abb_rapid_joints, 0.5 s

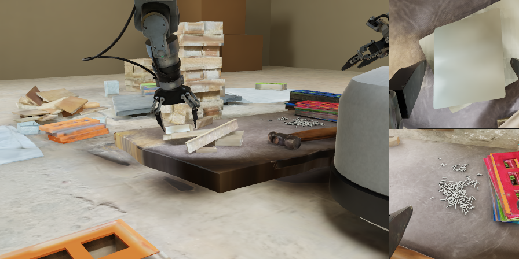R joints -115 72 27 123 11 -15 3, 292 -209 183, 79 12 -60, 16 -99 2, 101. L joints 7 -37 73 -74 -72 25 11, 457 270 40, 21 -31 -93, -59 -80 13, 81. Camera -371 772 260, 81 -54 -23, -55 -83 -1
T_ROB_R: MoveAbsJ [-114.8,71.6,26.6,122.8,11.1,-14.9,3.4], vmax, fine, tool0;
T_ROB_R: g_MoveTo 101.4;
T_ROB_L: MoveAbsJ [6.8,-36.9,73.0,-74.2,-72.4,25.3,11.4], vmax, fine, tool0;
T_ROB_L: g_MoveTo 81.1;

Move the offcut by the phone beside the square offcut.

T_ROB_L: MoveAbsJ [6.6,-37.1,73.2,-74.0,-72.1,25.3,12.0], vmax, fine, tool0;
T_ROB_L: g_MoveTo 65.8;
